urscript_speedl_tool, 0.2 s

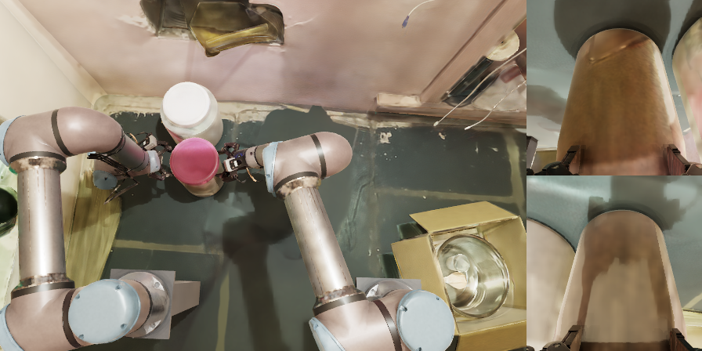R -190 1416 421, -82 57 2, -3 0 -100, 87. L -347 1419 426, 82 57 -3, 3 0 100, 87. Camera 1629, 0 97 26, 100 0 0

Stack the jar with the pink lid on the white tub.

speedl(in_tool([-0.038, -0.003, -0.020, 0.00, 0.00, 0.00]), a=5) # right
rq_move(0) # right
speedl(in_tool([-0.034, 0.004, -0.024, 0.00, 0.00, 0.00]), a=5) # left
rq_move(1) # left
